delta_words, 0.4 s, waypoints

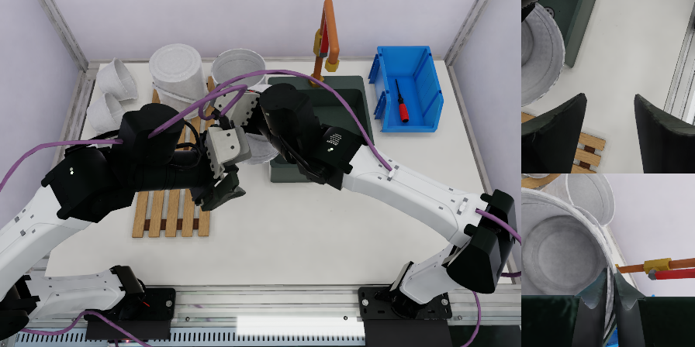R -6 610 504, -47 29 83, 42 -76 50, 4. L -47 598 314, 81 50 31, 29 12 -95, 39. Camera 943, -1 88 48, 100 1 0

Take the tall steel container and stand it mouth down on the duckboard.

R left 9 down 2 tipnear 22 ccw 4 tipleft 6 close 4 L right 30 down 7 away 28 tipnear 3 ccw 1 tipleft 2 close 1
